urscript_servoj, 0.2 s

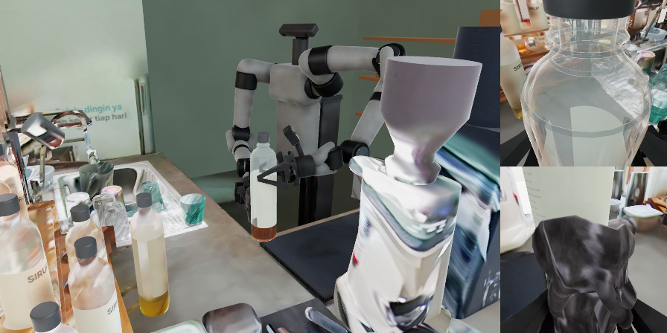R joints -8 1 -62 -89 8 7 -2, 387 297 142, 43 89 -12, 90 -44 0, 44. L joints -42 100 -76 -106 76 -42 -32, 407 350 264, 81 -56 -18, -57 -82 0, 65. Camera 947 1093 618, -53 -78 -34, -83 56 0
servoj([-0.1370, 0.0118, -1.0741, -1.5561, 0.1327, 0.1169, -0.0327]) # right
rq_move(129) # right
servoj([-0.7410, 1.7369, -1.3216, -1.8505, 1.3221, -0.7361, -0.5566]) # left
rq_move(72) # left

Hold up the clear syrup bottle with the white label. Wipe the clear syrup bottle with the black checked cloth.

servoj([-0.1376, 0.0123, -1.0787, -1.5738, 0.1360, 0.1203, -0.0313]) # right
rq_move(255) # right
rq_move(186) # left
